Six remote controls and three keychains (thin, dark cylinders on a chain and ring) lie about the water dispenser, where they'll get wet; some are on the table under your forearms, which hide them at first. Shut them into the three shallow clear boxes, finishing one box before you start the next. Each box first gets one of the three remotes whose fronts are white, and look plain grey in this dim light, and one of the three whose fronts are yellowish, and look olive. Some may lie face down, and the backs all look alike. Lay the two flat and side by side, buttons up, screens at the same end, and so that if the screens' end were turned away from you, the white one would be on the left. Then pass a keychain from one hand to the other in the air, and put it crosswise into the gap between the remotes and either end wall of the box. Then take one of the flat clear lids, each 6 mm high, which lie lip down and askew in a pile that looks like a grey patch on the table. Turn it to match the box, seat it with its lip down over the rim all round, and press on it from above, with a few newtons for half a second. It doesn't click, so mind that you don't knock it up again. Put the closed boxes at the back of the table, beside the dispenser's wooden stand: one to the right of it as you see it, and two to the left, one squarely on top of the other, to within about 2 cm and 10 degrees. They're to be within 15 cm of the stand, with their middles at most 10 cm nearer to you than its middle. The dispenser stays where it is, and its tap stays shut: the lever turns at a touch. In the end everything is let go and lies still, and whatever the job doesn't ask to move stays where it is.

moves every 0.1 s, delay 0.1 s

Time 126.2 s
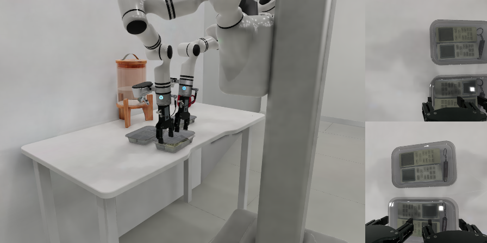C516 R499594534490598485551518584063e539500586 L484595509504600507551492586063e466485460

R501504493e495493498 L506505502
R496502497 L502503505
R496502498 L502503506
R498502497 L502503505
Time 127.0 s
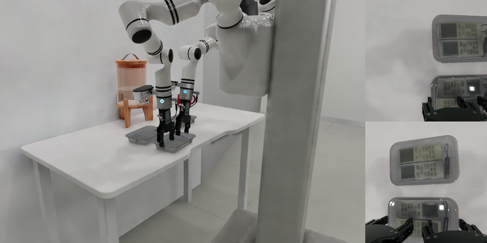C516 R500597533490598484550519584063e539499586 L485598508505600507551491585063e468490457

R501499505 L498500497
R500501505 L498500497
R501504504 L498500497
R501504503 L498499498
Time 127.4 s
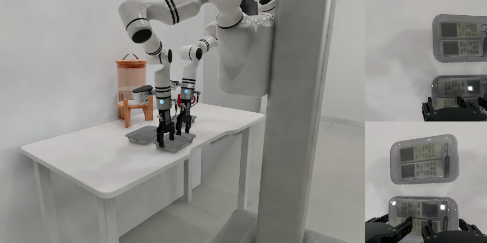C516 R500597533489598483550520584063e539497587 L484598508505599509551490585063e469490455

R501504503 L498499498
R501503502e497496499 L498500498
R501502503e497496499 L498500498
R499500503 L498500499
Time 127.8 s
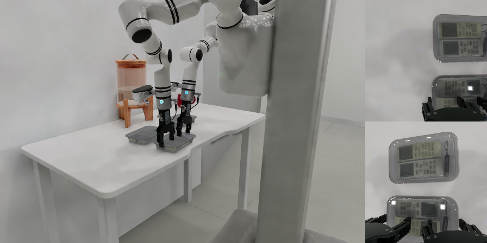C516 R500598533490598483550520584063e538497587 L484597508505599508551490586063e469490455

R499500504
R500500503
R500500503
hold
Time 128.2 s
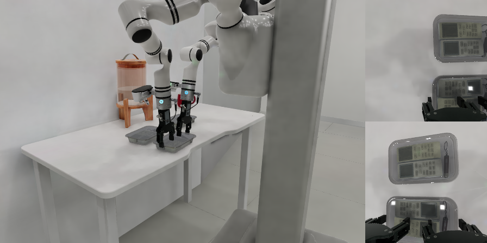C516 R500598534490598483550520584063e538497587 L484597507505600508551490585063e469490455

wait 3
R500501500
R500502500 L500501500
R500502500 L500502500
R501502499 L501502500
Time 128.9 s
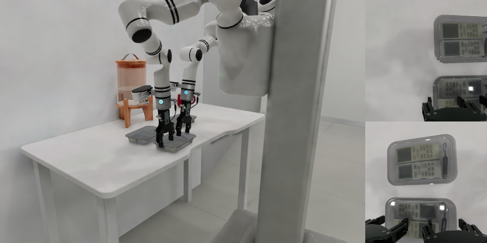C516 R500598535490598484550519584063e538497587 L484598507505600508551491586063e469490455

R501502498 L502502500
R500500500 L500500500
hold
hold
hold
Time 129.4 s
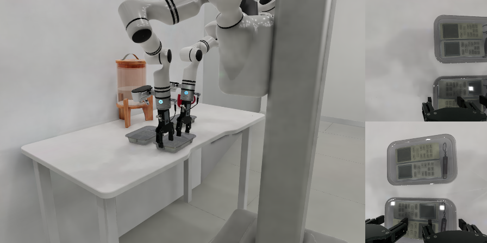C516 R500599535490598484550519584063e538497587 L484598507505600508551490586063e469490455

R500501500 L500501500
L500502500
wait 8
R502494501498500503500 L499494498502500500500
R504487503496500506500 L498488496505500499500
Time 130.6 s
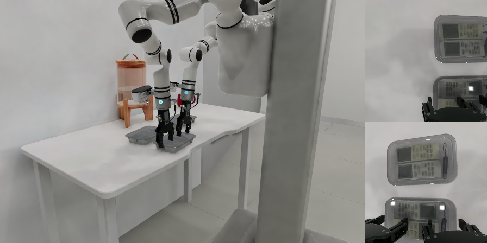C516 R500598534488598482550521584063e541497591 L484597507505599509551489585063e469489451

R505489505489500514500 L498490493514501497500
R506493505483501521500 L499496492521501496500
R512496507481501522500 L499499485525498494500
R512495506480501523500e593533532 L499498485529498493500
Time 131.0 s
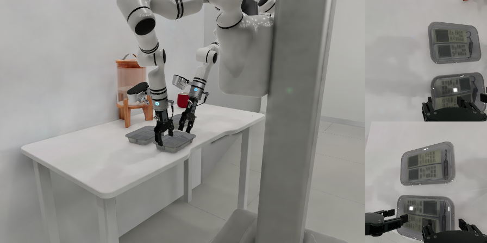C516 R502594535463585463539551577063e558502605 L485594507513592537555462574063e476486436

R510498506484502517500e576525515 L493499485524495494500
R507501506492503506500 L495497494520495495500e553531460
R503499503494501506500 L499497492524495493500e562543468
R501498501496500506500 L504498492521496492500e551540483
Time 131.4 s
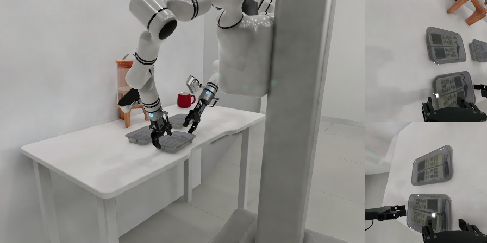C516 R504592536449570450529569567063e579509612 L481593503517579559554443562063e489491423

R503503503 L507498495517496492500e535532496
L508500500508497495500
R498499500 L505500502502499498500
R498499500 L502499502
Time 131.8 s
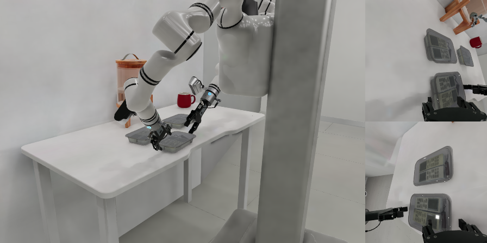C516 R505593537448569450529570566063e582509612 L483593501519569570549431554063e500500420

R498499500
hold
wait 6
R496505496 L503505507501499499500
R492510493 L506510514
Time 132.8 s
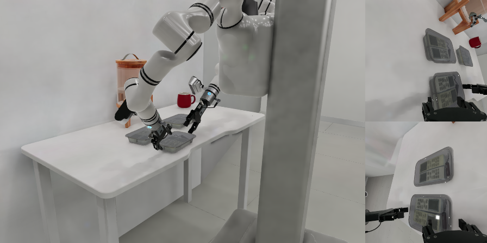C516 R504594537447569450528570566063e581510611 L484593502519568571548431554063e500501421

R491511490 L506512514
R493511490 L504511512
R496507491 L503507508
R498502492 L503503506
